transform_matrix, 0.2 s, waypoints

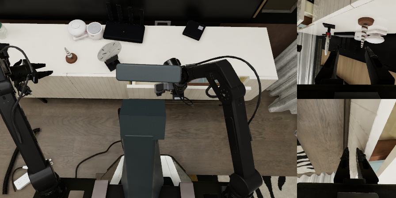R 385 -138 143, 15 -1 -99, 99 5 15, 16. L 432 434 262, 52 -61 -59, 69 71 -13, 49. Camera -5 -12 1069, 36 0 -93, 3 -100 1
right matrix: -0.045 0.987 0.154 0.385 0.999 0.047 -0.010 -0.138 -0.017 0.153 -0.988 0.143; gripper: 0.016
left matrix: -0.503 0.688 0.523 0.432 0.341 0.715 -0.611 0.434 -0.794 -0.129 -0.594 0.262; gripper: 0.049

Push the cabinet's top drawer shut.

right matrix: -0.017 0.980 0.200 0.416 1.000 0.018 -0.004 -0.137 -0.007 0.200 -0.980 0.146; gripper: 0.018
left matrix: -0.504 0.687 0.523 0.432 0.342 0.715 -0.610 0.434 -0.794 -0.129 -0.595 0.262; gripper: 0.050
